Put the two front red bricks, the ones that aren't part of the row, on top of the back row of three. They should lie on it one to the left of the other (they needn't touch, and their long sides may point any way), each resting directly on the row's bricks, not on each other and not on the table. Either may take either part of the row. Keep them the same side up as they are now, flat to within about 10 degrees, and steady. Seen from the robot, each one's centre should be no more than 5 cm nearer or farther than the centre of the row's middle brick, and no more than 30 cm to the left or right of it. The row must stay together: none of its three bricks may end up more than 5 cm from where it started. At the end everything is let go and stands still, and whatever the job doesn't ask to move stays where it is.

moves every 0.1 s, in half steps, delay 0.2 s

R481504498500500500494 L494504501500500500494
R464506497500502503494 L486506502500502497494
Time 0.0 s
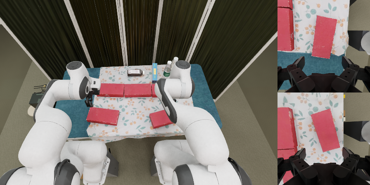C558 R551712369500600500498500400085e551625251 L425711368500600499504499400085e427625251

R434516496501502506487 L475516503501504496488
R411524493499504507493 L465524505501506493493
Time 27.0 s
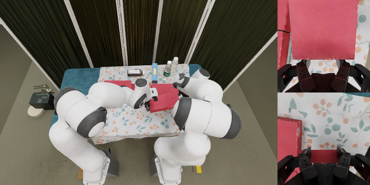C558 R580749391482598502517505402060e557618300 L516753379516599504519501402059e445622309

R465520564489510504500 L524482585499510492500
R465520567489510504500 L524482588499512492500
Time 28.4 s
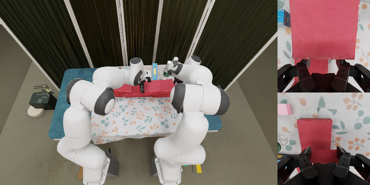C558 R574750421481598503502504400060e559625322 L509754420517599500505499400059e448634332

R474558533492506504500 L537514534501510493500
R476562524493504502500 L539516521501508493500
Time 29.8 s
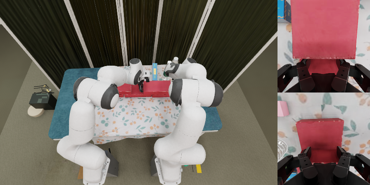C558 R572764426481598501498500400060e560632334 L508766428517599498501498400059e451643341

R480522515 L536492506503506492500
R480520515 L536492506503506492500
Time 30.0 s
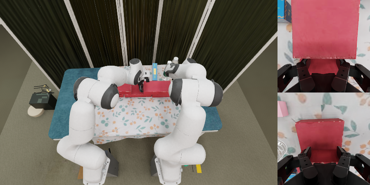C558 R572764426481598500498500400060e560632334 L508767428517599498502498400059e451643341

R480520515 L536492506503506492500
R480520515 L536492506503504492500
R480520515 L536492506503504492500
R494520513 L523490506503504492500
R507520513 L511490506503504492500
R522518515 L496488505503504492500
R537516514 L482486504503506492500
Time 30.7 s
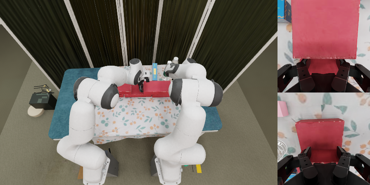C558 R572764426481598501498500400060e560632334 L508767428517599498502498400059e451643341

R546498513 L476466499501506493500
R550480514 L475448493501506493500
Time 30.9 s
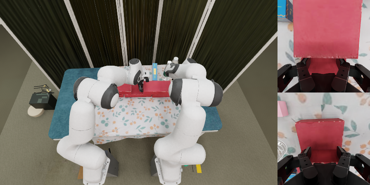C558 R573764426480598501498500400060e560632334 L507767429517598499502499400059e450643342

R544446512499500502508 L485414483501506493509
R535418507500500500508 L496380473501506493509
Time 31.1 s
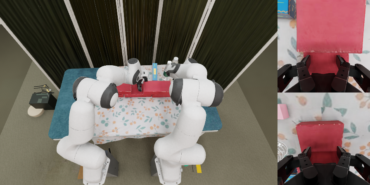C558 R575764426480598501498500400060e561632334 L504767430517598500502499400059e449643342

R525392491498500499517 L502352453498508493516
R520376475500500497509 L504336437497508495508
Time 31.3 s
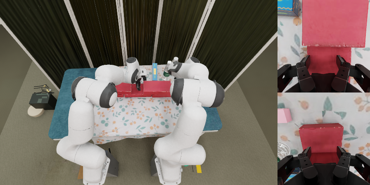C558 R577761427479598501498500400064e561632333 L502765432518598501502500400064e448642341

R518408474498500496517 L503372438497506495516
R523424462498500493509 L500390429497504495509
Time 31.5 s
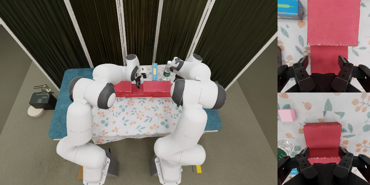C558 R577753428478597501498501400072e561630330 L502756432518598501502501400073e447638338

R523442449495502491509 L499408420497502495508
R523470455495502491500 L502434427495502493500
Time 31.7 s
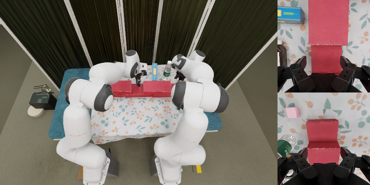C558 R577744427476597503499502400080e560627325 L502747430518598501500501400081e445634333

R523486465495504491500 L503452438495502493500
R524500476495504491500 L504464450495500493500
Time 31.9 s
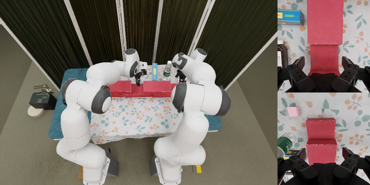C558 R577739425476597503499503400085e560625321 L502742428518598501500501400085e444632330

R525508481492504491500 L505474458495500493500
R527510486492504491500 L507476462495500493500
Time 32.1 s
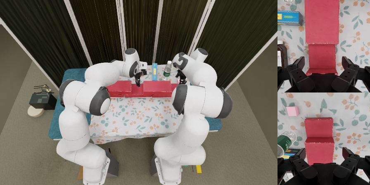C558 R576737423476597503499503400085e559623318 L502740426518598501499502400085e444630328

R527510488495504491500 L509474463495500493500
R527508491495504491500 L507472465495500493500
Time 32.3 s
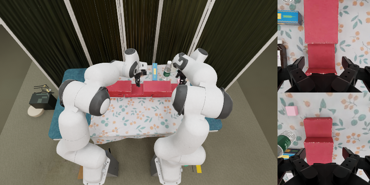C558 R576737422476597503500503400085e559623318 L501740425518598501499501400085e443630328

R527508491495504491500 L509472466495500493500
R527508491495504491500 L509472466495500493500
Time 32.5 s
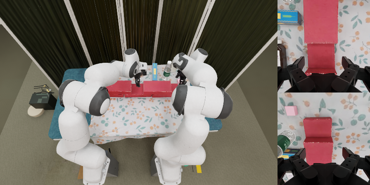C558 R576737422476597502500502400085e559623318 L501740425518598501499501400085e443630328

R527508491495504491500 L509472466495500493500
R527508491495504491500 L509472466495500493500
R523508493496504492500 L509472466495500493500
R514506496497502495500 L508474468497500495500
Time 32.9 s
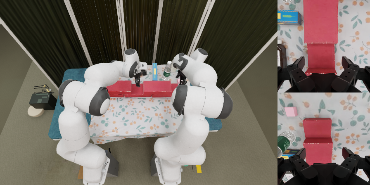C558 R577737422477597502499502400085e559623318 L502740425518598501499501400085e443630328

R507504498 L503478474
R503504500 L501486483
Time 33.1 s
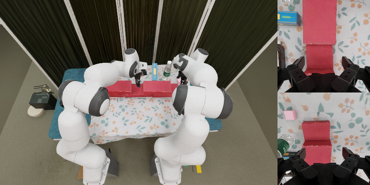C558 R579738421479598501498501400085e559623318 L502739424519598500500499400085e443629327

R502504501 L502494488
R502504501 L502500494
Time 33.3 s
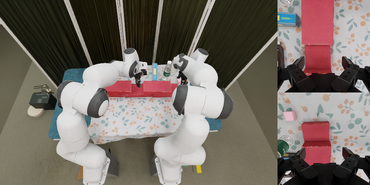C558 R579738421479598501498500400085e559623318 L502737422520598499501499400085e443628325

R502504501 L504502495
R502504501 L504502495
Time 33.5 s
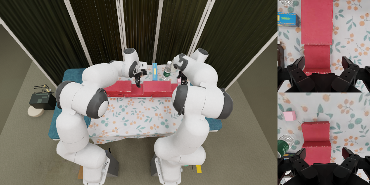C558 R579738421479598501498500400085e559623318 L502737421520598499501499400085e442628324

R502504501 L505502497
L504500498
L504500498
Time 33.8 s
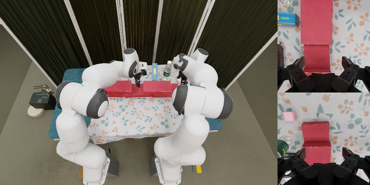C558 R580738420480598501498500400085e559623318 L502737421520598499501499400085e442628324

L504500498
L504500498
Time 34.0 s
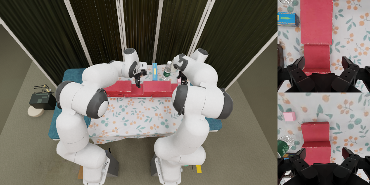C558 R580738420480598500498500400085e559623318 L502737421520598499501499400085e442628324

R500502503 L504500498
L504500498
hold
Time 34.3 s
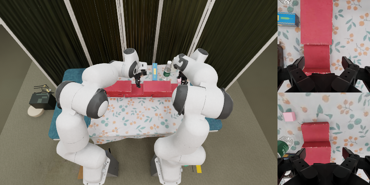C558 R580738420480598500498500400085e559623318 L502737421520598499501499400085e442628324

hold
hold
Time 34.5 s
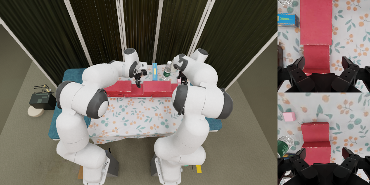C558 R580738420480598500498500400085e559623318 L503737421520598499500499400085e443628324

L496500502
L496500502
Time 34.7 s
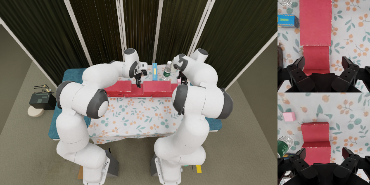C558 R580738420480598500498500400085e559623318 L503737421520598499500499400085e443628324

R499500504
R499500504
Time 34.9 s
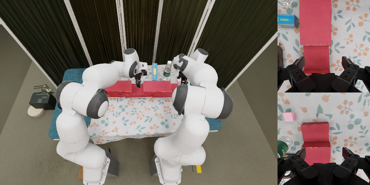C558 R580738420480598500498500400085e559623318 L503737421520598499499499400085e443628324

R499500504
R499500504
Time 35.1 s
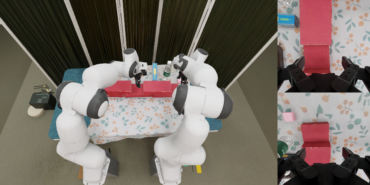C558 R580738420480598500498500400085e559623318 L502737421520598499499499400085e443628324

R499500504
R499498504
R499498504
R499498504
R499498504
R499498504
R499498504
R499498504
R500500503
hold
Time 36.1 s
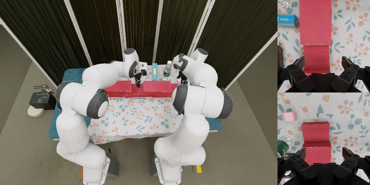C558 R580738421480598500498500400085e559623318 L502737421520598499499499400085e443628324

done
